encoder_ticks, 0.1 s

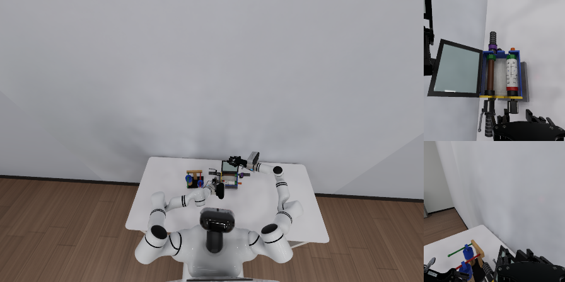R joints 36 89 -89 -53 111 61 -70, 521 -127 299, 50 79 -34, 81 -57 -12, 36. L joints -51 -109 139 98 -13 -70 10, 407 -28 165, 59 -31 -75, -78 4 -63, 37. Camera -102 11 1281, 63 -1 -78, -1 -100 0
2455,3066,1040,1446,3314,2745,1246,36,1464,812,3625,3160,1900,1254,2167,37

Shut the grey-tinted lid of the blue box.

2402,3061,1040,1352,3297,2733,1190,38,1464,812,3625,3160,1900,1254,2167,37
